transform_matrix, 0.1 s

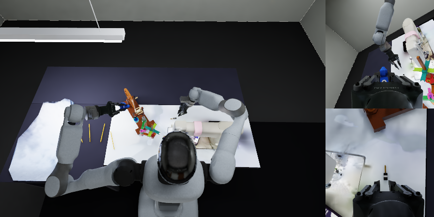R 542 -73 85, -6 36 -93, 99 15 0, 22. L 392 271 469, 44 -79 -42, -79 -12 -60, 19. Camera -170 42 1427, 50 1 -87, 1 -100 0
right matrix: -0.143 0.988 -0.059 0.542 0.919 0.154 0.362 -0.073 0.367 -0.002 -0.930 0.085; gripper: 0.022
left matrix: -0.426 -0.793 0.436 0.392 -0.597 -0.115 -0.794 0.271 0.679 -0.599 -0.424 0.469; gripper: 0.019

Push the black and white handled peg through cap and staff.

right matrix: -0.155 0.986 -0.063 0.550 0.924 0.167 0.344 -0.078 0.350 -0.005 -0.937 0.058; gripper: 0.021
left matrix: -0.367 -0.747 0.554 0.373 -0.458 -0.373 -0.807 0.230 0.810 -0.550 -0.205 0.459; gripper: 0.000
